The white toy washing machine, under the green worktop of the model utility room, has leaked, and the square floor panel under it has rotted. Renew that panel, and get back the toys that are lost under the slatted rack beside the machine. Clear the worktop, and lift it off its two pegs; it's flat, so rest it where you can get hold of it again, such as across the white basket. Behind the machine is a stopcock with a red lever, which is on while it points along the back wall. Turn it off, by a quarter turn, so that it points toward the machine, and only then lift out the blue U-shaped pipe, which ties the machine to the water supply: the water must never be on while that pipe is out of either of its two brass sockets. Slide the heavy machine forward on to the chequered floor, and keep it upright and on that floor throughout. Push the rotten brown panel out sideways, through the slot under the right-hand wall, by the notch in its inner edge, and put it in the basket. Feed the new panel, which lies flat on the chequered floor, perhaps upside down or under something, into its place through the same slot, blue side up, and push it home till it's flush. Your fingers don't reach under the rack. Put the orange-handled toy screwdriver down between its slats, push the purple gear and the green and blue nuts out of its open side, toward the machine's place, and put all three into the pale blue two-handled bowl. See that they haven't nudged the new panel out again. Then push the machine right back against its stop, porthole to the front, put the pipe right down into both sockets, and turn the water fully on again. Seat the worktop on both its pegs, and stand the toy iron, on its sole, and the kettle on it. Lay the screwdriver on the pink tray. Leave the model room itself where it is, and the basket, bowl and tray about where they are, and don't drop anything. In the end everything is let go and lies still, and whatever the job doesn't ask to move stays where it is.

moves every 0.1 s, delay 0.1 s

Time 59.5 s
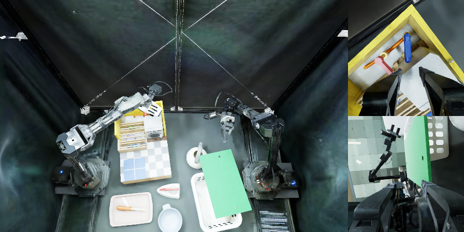C563 R571770346475513404502599513036 L474757383515596524587499450025

L510519521
L508523513
L506524508
L503518503
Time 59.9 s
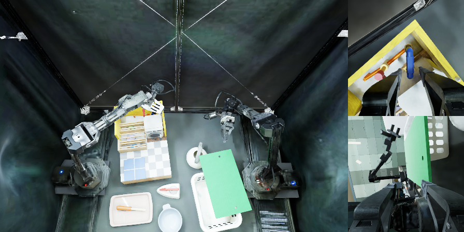C563 R571770346475513404502599513036 L476762388515596525587499451025

L500514501
L500509501
L500507501
L499507501
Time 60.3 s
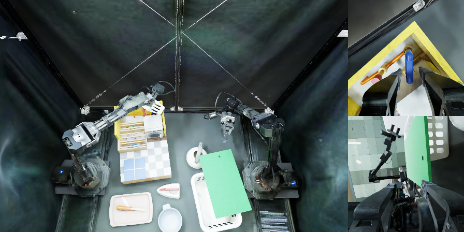C563 R571770346475513404502599513036 L477764389516596525587499450025

L500507501
L500506501
L500504500
L500502500500499500475
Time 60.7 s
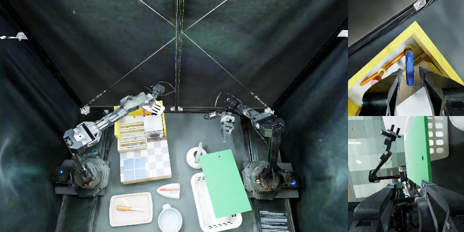C563 R571770346475513404502599513036 L477766389515596524587499450025

L500500500500499500475
L500500500500500500488
L500500500500500501489
L500500500500500500489
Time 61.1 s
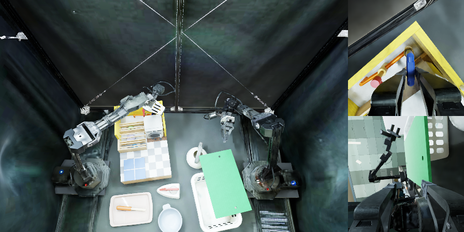C563 R571770346475513404502599513036 L477766389515596524587499451012

L500500501500500500489
L500493500
L501486500
L501476501
L502470501
L501463501
